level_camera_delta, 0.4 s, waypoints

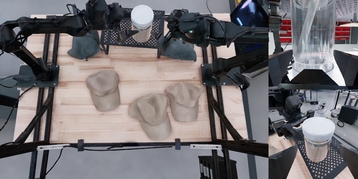R 101 630 417, -71 44 56, 61 -3 79, 80. L -2 684 467, 94 29 20, -21 0 98, 80. Camera 927, 0 97 23, 100 0 0

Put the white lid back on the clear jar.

R505496497500502503501 L500500500500500500500
